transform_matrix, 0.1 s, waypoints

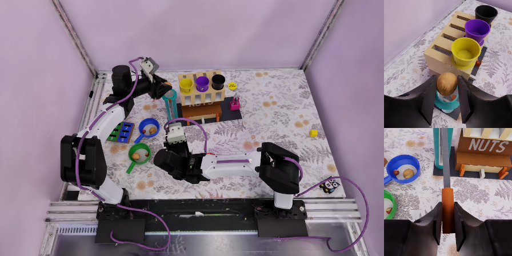R 238 85 164, 95 13 -28, 16 -98 9, 18. L 436 130 264, 57 -80 -18, -81 -59 0, 31. Camera -180 15 967, 50 2 -86, 0 -100 -2
right matrix: 0.268 0.159 0.950 0.238 0.128 -0.983 0.128 0.085 0.955 0.087 -0.284 0.164; gripper: 0.018
left matrix: 0.108 -0.811 0.575 0.436 -0.144 -0.585 -0.798 0.130 0.984 0.004 -0.180 0.264; gripper: 0.031

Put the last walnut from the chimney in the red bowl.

right matrix: 0.276 0.152 0.949 0.228 0.149 -0.982 0.114 0.087 0.950 0.110 -0.293 0.158; gripper: 0.000
left matrix: 0.105 -0.807 0.581 0.436 -0.146 -0.590 -0.794 0.130 0.984 -0.002 -0.180 0.264; gripper: 0.000
